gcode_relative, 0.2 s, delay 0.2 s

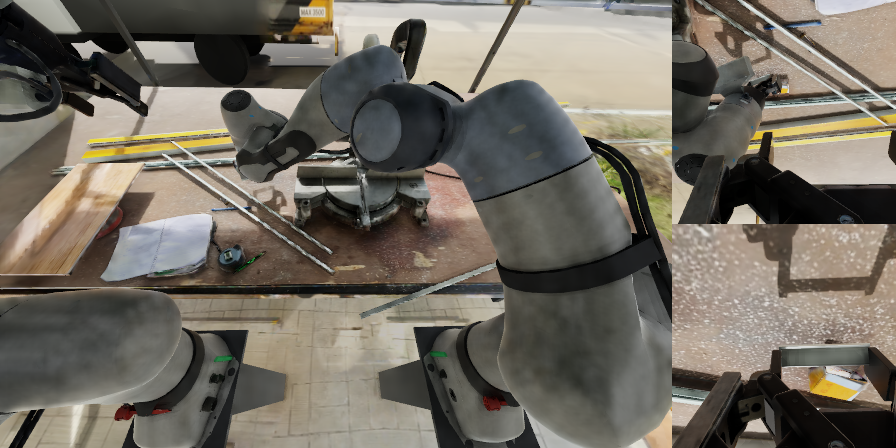R 610 269 49, 34 16 -93, -41 91 0, 66. L 352 365 410, 50 1 -87, -1 100 1, 88. Camera -40 -2 611, 59 -2 -81, -2 -100 1

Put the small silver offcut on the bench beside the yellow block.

T1 G91 G1 X-0.4 Y-0.2 Z-10.2 A0.0 B0.0 C0.0 S26.0
